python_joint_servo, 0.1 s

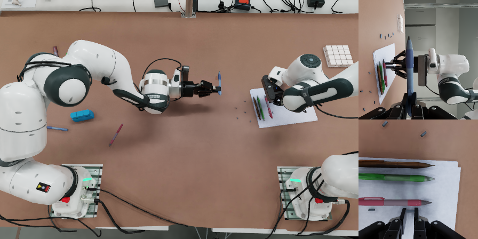R joints -14 14 24 -150 -21 163 -71, 413 -424 20, 0 0 -100, 99 17 0, 16. L joints -17 49 -29 -106 -117 124 77, 408 -124 145, -1 -100 0, 0 0 100, 10. Camera -38 56 1038, 32 0 -95, 0 -100 0
right.servo_j([-0.241, 0.251, 0.414, -2.620, -0.366, 2.847, -1.231])
right.gripper.move(0.016)
left.servo_j([-0.301, 0.854, -0.515, -1.852, -2.047, 2.160, 1.344])
left.gripper.move(0.010)

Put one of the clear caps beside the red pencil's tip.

right.gripper.move(0.003)
left.servo_j([-0.300, 0.856, -0.514, -1.850, -2.042, 2.157, 1.339])
left.gripper.move(0.000)
